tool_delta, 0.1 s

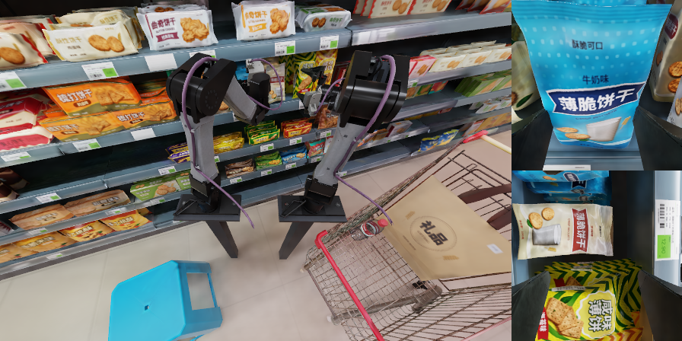R 174 311 666, -88 1 48, 1 -100 4, 87. L -35 373 719, -29 1 96, 96 1 29, 74. Camera 441, -1 79 61, 100 1 0

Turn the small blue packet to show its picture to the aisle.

R500500500500500500501 L497499498500499500494
